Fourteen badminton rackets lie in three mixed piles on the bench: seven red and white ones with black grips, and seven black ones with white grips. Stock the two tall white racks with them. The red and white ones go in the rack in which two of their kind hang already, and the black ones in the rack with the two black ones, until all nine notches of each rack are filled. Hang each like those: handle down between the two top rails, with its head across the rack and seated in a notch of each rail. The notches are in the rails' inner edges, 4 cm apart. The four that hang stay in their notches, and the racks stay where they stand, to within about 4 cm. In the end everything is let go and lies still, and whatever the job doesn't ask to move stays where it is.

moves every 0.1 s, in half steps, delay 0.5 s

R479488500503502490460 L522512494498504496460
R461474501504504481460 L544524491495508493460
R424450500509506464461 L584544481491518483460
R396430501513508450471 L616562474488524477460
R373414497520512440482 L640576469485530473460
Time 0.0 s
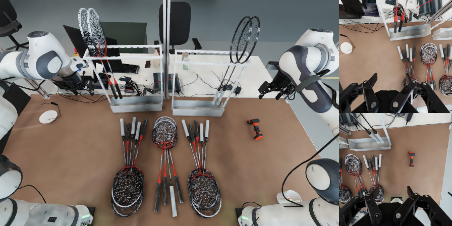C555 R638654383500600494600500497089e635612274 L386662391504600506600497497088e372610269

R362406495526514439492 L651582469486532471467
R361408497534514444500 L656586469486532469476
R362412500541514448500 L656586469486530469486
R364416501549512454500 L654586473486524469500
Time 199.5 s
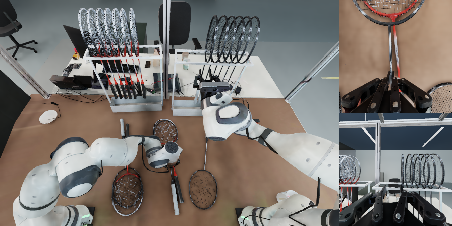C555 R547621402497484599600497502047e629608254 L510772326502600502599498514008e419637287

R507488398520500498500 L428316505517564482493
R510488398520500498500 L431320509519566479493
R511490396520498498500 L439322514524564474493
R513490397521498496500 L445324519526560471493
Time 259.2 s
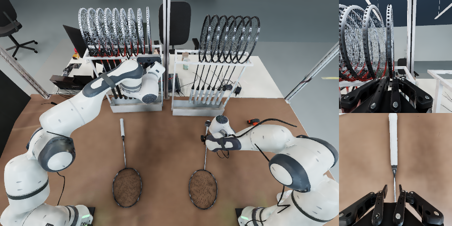C555 R580769368501600502598499480041e614622289 L475630451493498600600500507010e395634302

hold
hold
hold
R504512498 L502500501502500501518
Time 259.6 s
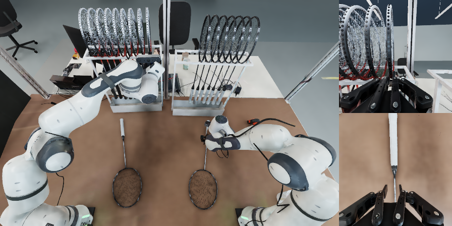C555 R580770368501600501598499479041e614622290 L475630450494499600600500506010e395633302

R504524498 L502500501502500501518
R506536497 L502500485502500501518
R505544499 L503502467502500501509
R505544499 L504502436
R504542500 L503502410
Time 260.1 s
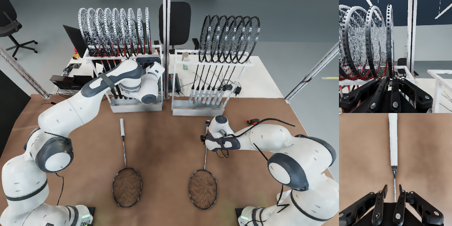C555 R580770368501600501598499479041e614623290 L475630450493499600600500507010e395633301

R503536502 L498500382500496500500
R502532504 L493498363497496498500
R501522505 L482484358489492487500
R500514507 L471470361481490477500
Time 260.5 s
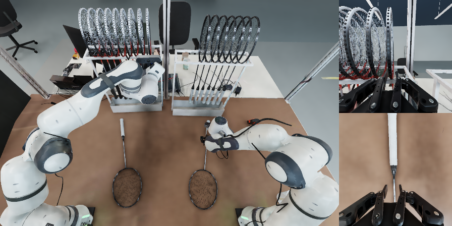C555 R580774368502600501598499480041e613624292 L475630448494499600600500506029e394631300

R500506507 L466458379473490466506
R499504506 L466450393469492462506
R500502504501500503460 L475454407467496461500
R500504504501500503460 L489460415466502462500
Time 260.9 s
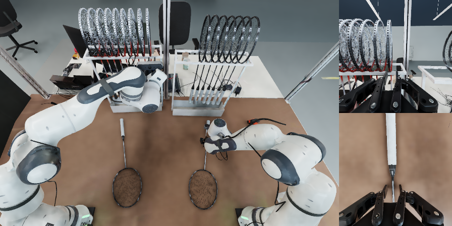C555 R581779367502600501598498480041e612626294 L479630433495500600600498505029e392623290

R501504503501500503463 L501464422466508460500
R502504501501500503473 L505466427466512460500
R503506499499500502484 L508466433466514460500
R502504497499500502493 L509466436467514461500
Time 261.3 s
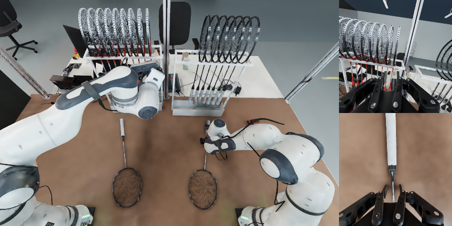C555 R581780367502600501598498480039e611627295 L476623414492516598597480511035e388615275

R500482496499500502493 L510466441468514459500
R499458495499498502493 L513466445468514459500
R496410495499500502493 L513464450469516457500
R492366493498502503493 L511462453471516458500
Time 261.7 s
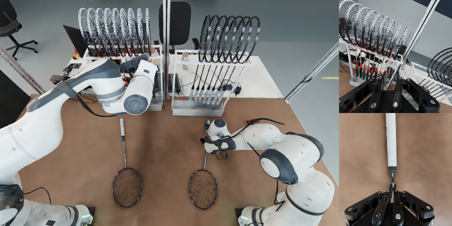C555 R581780368501600502598499479008e611627295 L476618401499536593591461515035e386611264

R483324490493508508493 L511462456471516458500
R474298485491514511493 L513464457471516458500
R460294482489524519493 L515466458472516456500
R449298480488530525493 L516466461472516456500
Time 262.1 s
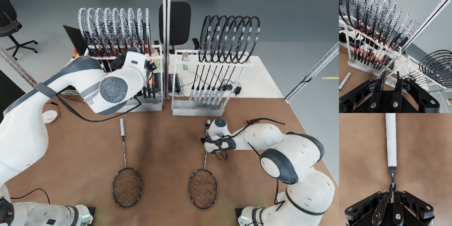C555 R581779369501600502598500479008e612626294 L478615390514552584581445520035e384609256

R438310479485538531493 L513468466472516456500
R434318478482542531493 L513470468472516456500
R430322481480540535493 L511472472472518456500
R429322483480538539493 L510474471471518458500
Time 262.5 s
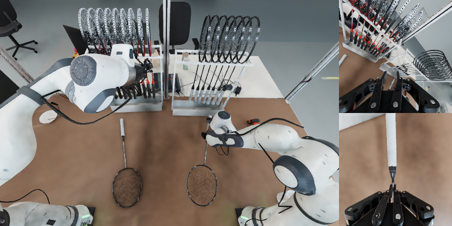C555 R578759371496600501596504474008e617619285 L480612383532561572568432528035e382608251

R430320485480532544493 L509476473471518458500
R435320486478528547493 L509476473471518458500
R437318485477520552493 L509476473471518458500
R439316486479516557493 L508476474472518456500
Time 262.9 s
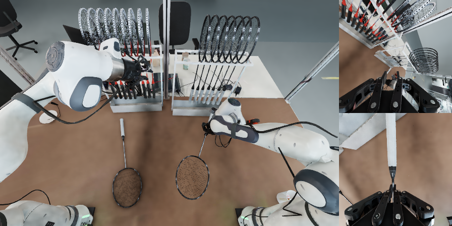C555 R569732371480598498589518457008e623613273 L481609377551562559552423537035e380608248

R440316489480510560493 L506476478472518456500
R440318489482506564493 L505478480474518457500
R433320492483502562493 L503478483474518457500
R430322494483502562493 L503478486475518456500
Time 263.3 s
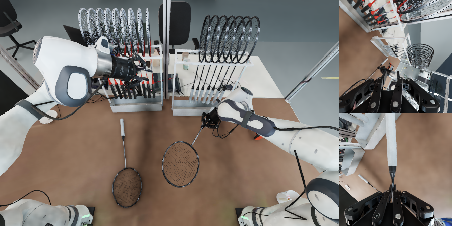C555 R557707371456590496574534442008e627610267 L482606373569557544535420548035e377608247

R420326498482500559493 L502480488475518456500
R414330501483500557493 L501480489476518454500
R404338507483500555493 L505480491477516455500
R396346512482500552493 L506480494477516455500
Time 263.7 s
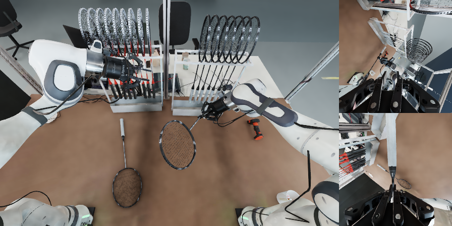C555 R547682372430571494556549433008e629610264 L482604370584545530520423561035e375608247

R385354515479500548493 L534482497478516458500
R379358518478500547493 L557482500480516459500
R381366519476498542493 L584486506487512470500
R387374521478500538493 L600490511494510478500
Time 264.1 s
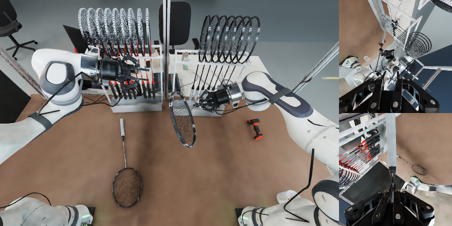C555 R535657374411545494535559428008e629610265 L482602368594527518506432573035e374608248

R408396519481500529493 L591490515502506488500
R425416515483500522493 L579484522507502492500
R450442506488498514493 L556482527507500495500
R470460499490498506493 L537480528509500496500
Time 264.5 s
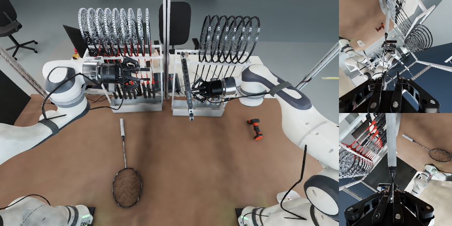C555 R520636378402519494516562423008e626611269 L485600366599508510496443582035e373608250

R482472495492498502493 L524482527508500498500
R487476490492498502493 L520482525508498498500
R488476489493496500493 L519484523508498498500
R488478489493496500493 L519484523508498498500
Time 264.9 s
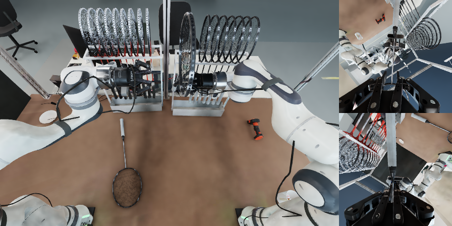C555 R508623382400503495506559419008e622613274 L495601365600502506496448585035e376608254

R488482489495496501493 L519488520508500498500
R492490491 L515490513505500499500
R497498494 L508494509
L502494504
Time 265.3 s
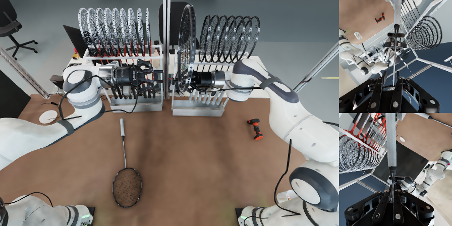C555 R506622383400501495505558419008e621614276 L497601366600502506496448585035e377608256

L498496499
L495498497
L495500497
L495502497
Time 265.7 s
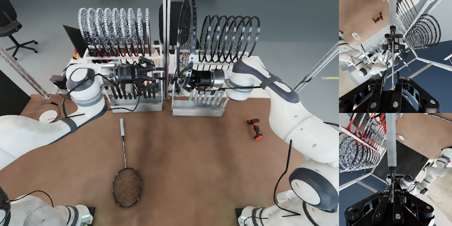C555 R505619382400501494505556417008e620614276 L499600368600501506495445583035e378609258

R500498496 L496502495
R500498496 L496502495
L497502494
L497502494
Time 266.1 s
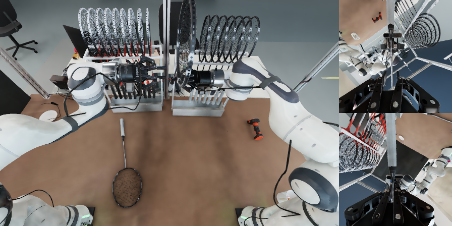C555 R505619382400501494505555417008e620614276 L500599369600501507495445583035e378609259

L497502494
L496502495
L507502495
L521504496
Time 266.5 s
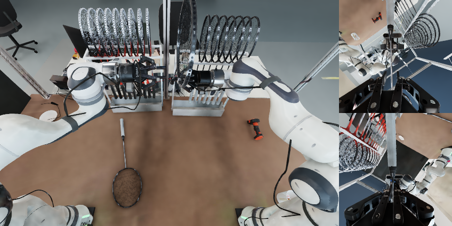C555 R505619382400501494506555417008e620614276 L499599369600501507495445583035e378609259

L537504496
L551504499502500501500
L557504505
L561502510
L557500517
L551498520
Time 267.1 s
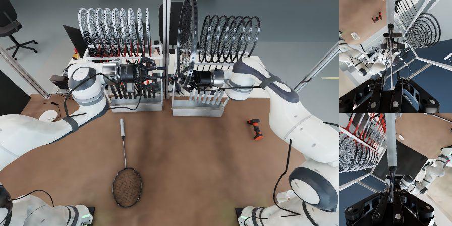C555 R505619382400500493506555417008e620614276 L501599368600501506495445583035e379609259

L538496522
L528494520
L519494520503498499466
L515494518503498499466
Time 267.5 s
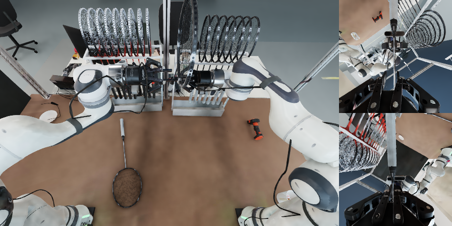C555 R505619382400500493506555417008e620614276 L507600366600501506495445583035e380609260

L514494515502500501469
L514496512500500500479
L511502509500502500488
L508504502499502502493
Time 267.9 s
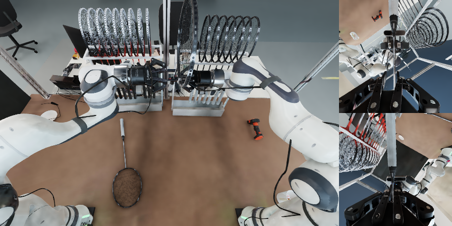C555 R505619382400500493506555417008e620614276 L510600366600501506495445583033e382610262

R499502497501500498527 L504504500499502502493
R499502495501500498527 L504504498499502502493
R524502495499500497526 L502504497
R552502498499500497516
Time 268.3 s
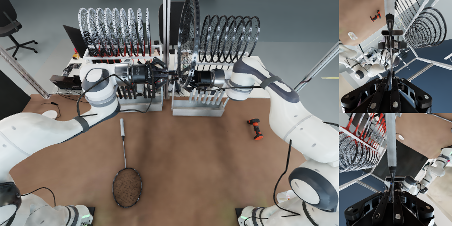C555 R505619382400500493506555417008e620614276 L511599368600500507494444583008e383610263

R600502490500494484506 L490494501
R640504481502490471500 L488492500
R638506464503484451511 L492494498
R618502447503482435511 L494496494
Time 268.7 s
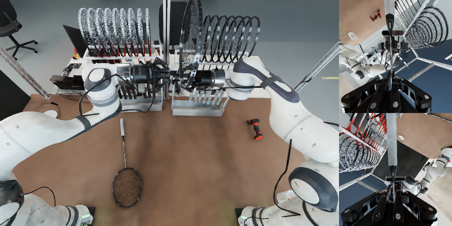C555 R506619382400500494506556417024e621614276 L513600368600501507495444583008e384610265

R582498441505482427510 L495498493
R557498445510482423500 L495500493
R544502459516484424500 L497500494
R543506474523486423500 L497500494
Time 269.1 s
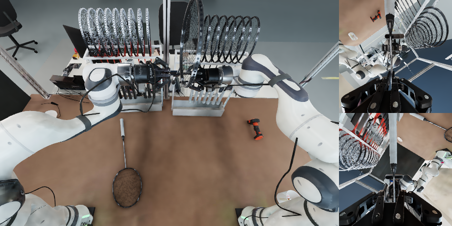C555 R517618382401507490512557419036e623613275 L513600369600501507495444583008e384611265

R538508490531490426500 L497502494
R534510501536492429500 L496504495
R530508508543496433500 L497504498
R530504512547498435500 L497506498
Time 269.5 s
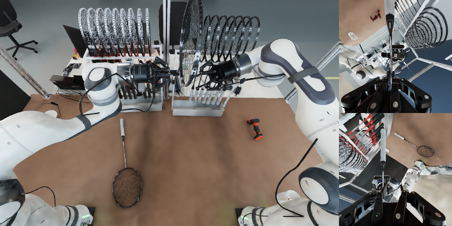C555 R531616371410539480540553425047e626612273 L513599369600501507495444583008e384610265

R533500514550502436500 L497506498
R535496515553506440500 L497504498
R537496516556510442500
R537494516557512445500
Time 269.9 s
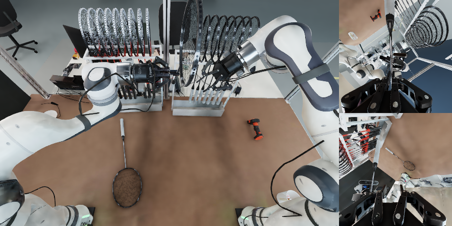C555 R536616366431571483563546438047e624613275 L513599369600501506495444583008e384610265

R537488516561512450500
R537490512562510452500
R539494508564508453500
R542496503564506453500
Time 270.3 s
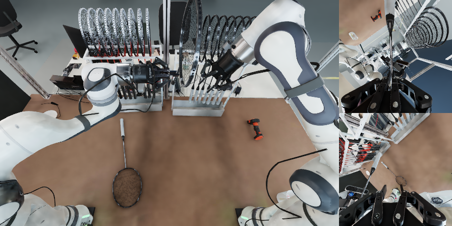C555 R540616366457590503578538450047e620614274 L512600369600501506495444583008e383610264

R541498500565502454500
R539496499567498455500
R539496497570492457500
R537496496570488457500
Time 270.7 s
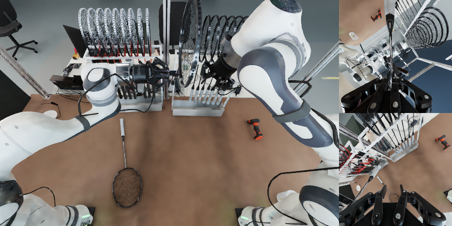C555 R544614368483594531585530456047e620611266 L512600368600501506495444583008e383610264

R535496488571486460500
R529494482571482460500
R521492471573480461500
R515488465572478463500
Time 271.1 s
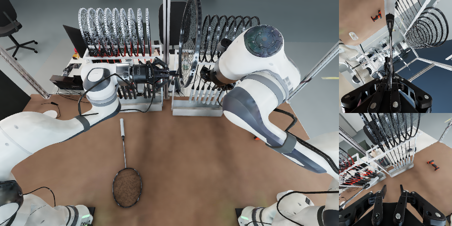C555 R548612369505581559590521463047e625609256 L512600368600501506495444583008e383610264

R508486454574478464500
R502482448573476466500
R489480434573474468500
R477478423572472470500
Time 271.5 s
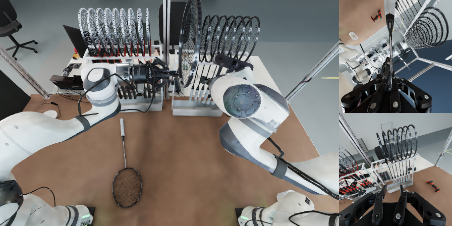C555 R551610370516554582596512474047e634608245 L512600368600501506495444583008e383610264

R455474401572466474500
R436470383571462476500
R413468365565458482500
R399468355560456488500
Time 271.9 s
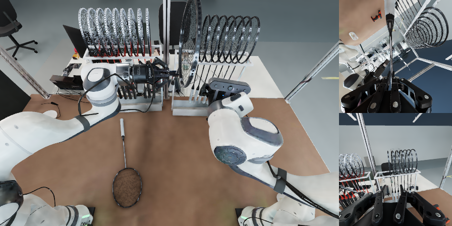C555 R551607365514519597599503485047e641609235 L512600368600501506495444583008e383610264

R389466351553454491500
R385466351551452492500
R384454388545458494500
R385444423540462495500
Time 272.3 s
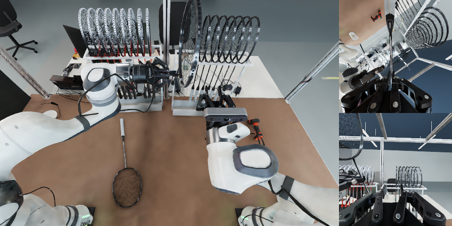C555 R543602352500483599600495499047e646612226 L512600368600501506495444583008e383610264

R410446476527474497500
R426452513515484497500
R448470523509490496500
R463484520506494497500
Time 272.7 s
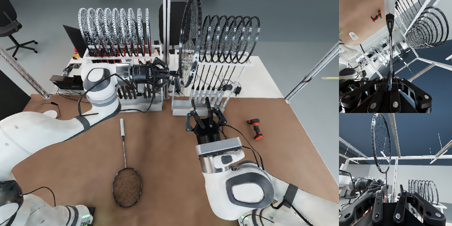C555 R526595331479458588598490518047e647613221 L512600368600501506495444583008e383610264

R473494510505494496500
R478498501505494496500
R483498497506494494500
R484498496506494494500
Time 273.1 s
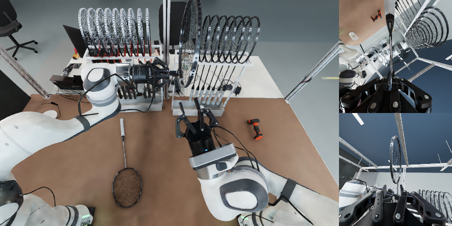C555 R516588326469447579595487528047e645612223 L512600368600501506495444583008e383610264

R488500498505496496500
R491502500
R493502500
R494502499
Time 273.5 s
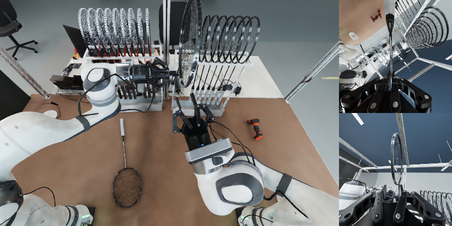C555 R514586328469447579595487529047e643611226 L512600368600501506495444583008e383610264

R495500497
R498500496
hold
hold
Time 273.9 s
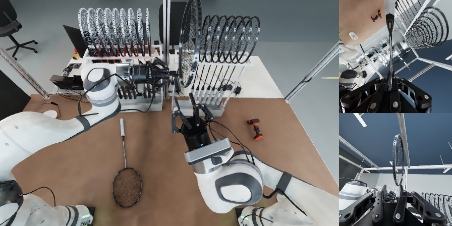C555 R513586328467445577594485530047e642611226 L512600368600501506495444583008e383610264

hold
hold
R500494507499508506500
R501488514496516511500
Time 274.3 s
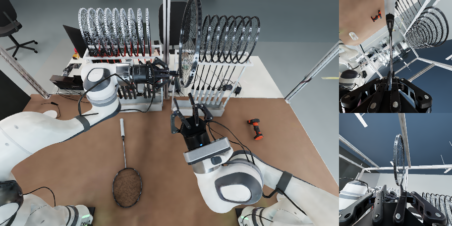C555 R512586328466446577594484530047e642611226 L512600368600501506495444583008e383610264

R502480524495528520500
R502478533493538524500
R498474547492542523500
R497470563491542520500
R497470570492532514500
R499474571491524508500
R502486549492516502500
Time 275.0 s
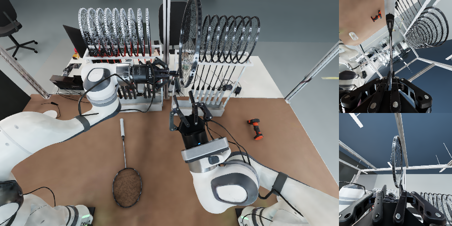C555 R512583329474444578596491525047e639610228 L512600368600501506495444583008e383610264

R506494526493514500500
R508502507496512500460
R508506498497510498460
R509508496497510498460
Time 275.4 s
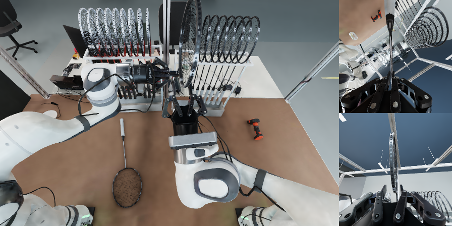C555 R511578336491443582599502511047e630609236 L512600368600501506495444583008e383610264

R509508496495510497467
R506508497497508498477
R502506497497506498487
R499506497498502499490 L497498501500500500527
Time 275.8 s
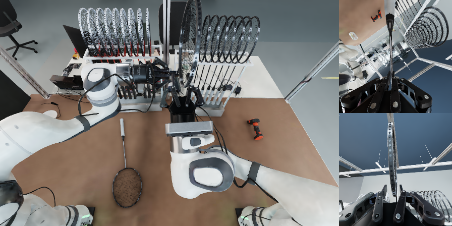C555 R511576341494444583600504509039e626609240 L512600368600501506495444583008e383610264

R498506499498502499490 L494498503500498500527
R507484495503500499490 L468498503500498500526
R520458493507502500490 L445502499500500500516
R540418486513504501490 L404520491501502505507
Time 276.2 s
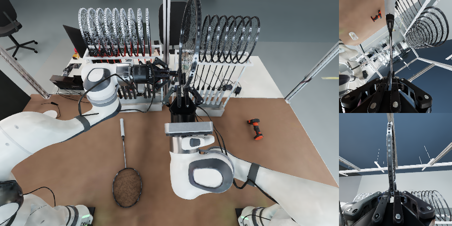C555 R512576341497445583600503506011e626609240 L512600368600501506495444583008e383610264

R556384479519504499490 L369538480501504510500
R568356481524504498490 L360586475505506524500
R571340485528504495490 L365630471507510536500
R562346517526502494490 L390668467508514546500
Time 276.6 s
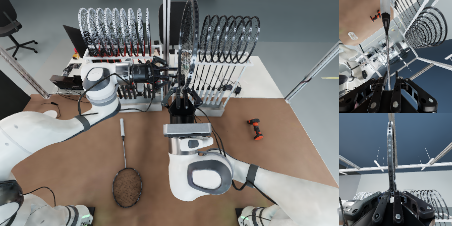C555 R511577340497445584600502504011e626609240 L511599369600500507494444583031e383610264

R552356546523500492490 L411686470508516551500
R535386580518500492490 L429682471508516551500
R521408600514498492490 L435672472508516546500
R504438594508498493490 L448636475506512538500
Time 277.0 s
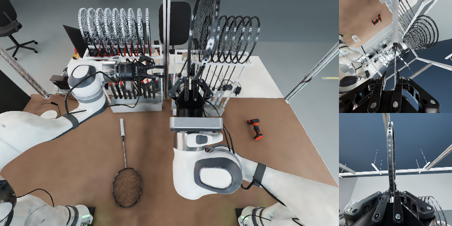C555 R519563338502440580600504500011e628609239 L496602372600504506498442581035e379609261

R492456583506496494490 L455610479504510530500
R485470551506494494490 L468572479502508520500
R485476526506494494490 L476546482501506514500
R488478509506494494490 L482530483500504509500
